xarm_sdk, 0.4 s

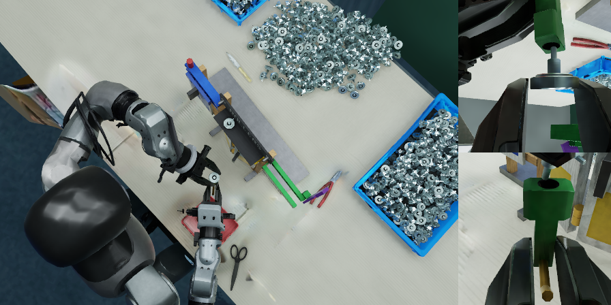R 219 -58 108, 70 66 -25, 68 -73 -1, 11. L 233 -51 167, 22 -64 -73, 94 35 -3, 24. Camera 201 -133 1013, 11 12 -99, 72 -69 0
right.set_servo_cartesian([219.4, -58.5, 108.4, -177.4, -75.3, 40.6])
right.set_gripper_position(111)
left.set_servo_cartesian([232.7, -51.4, 167.2, -177.8, 42.9, 112.1])
left.set_gripper_position(249)

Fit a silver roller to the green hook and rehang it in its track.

right.set_servo_cartesian([219.2, -58.3, 108.4, -177.4, -75.4, 40.4])
right.set_gripper_position(0)
left.set_servo_cartesian([229.8, -49.1, 164.3, -176.8, 43.1, 112.6])
left.set_gripper_position(0)
